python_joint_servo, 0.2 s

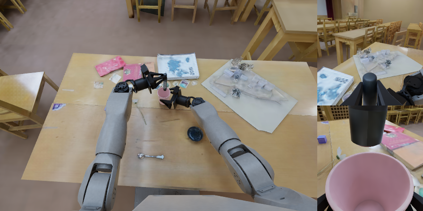R joints -22 -5 23 40 -3 23 47, 646 28 83, 42 88 -21, 90 -43 1, 75. L joints 13 5 -4 -69 7 -5 66, 646 38 267, 38 -93 0, -92 -38 6, 18. Torso joints -132. Base. Head 0 63. Camera 162 58 902, 45 1 -89, 0 -100 -1
right.servo_j([-0.382, -0.084, 0.397, 0.696, -0.060, 0.402, 0.821])
right.gripper.move(0.075)
left.servo_j([0.232, 0.085, -0.074, -1.210, 0.122, -0.083, 1.148])
left.gripper.move(0.018)
torso.move(-0.132)
base.move(0.000, 0.000, 0.000)
head.move(0.000, 1.098)

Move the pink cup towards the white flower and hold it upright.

right.servo_j([-0.385, -0.082, 0.398, 0.660, -0.060, 0.422, 0.821])
right.gripper.move(0.054)
left.gripper.move(0.000)
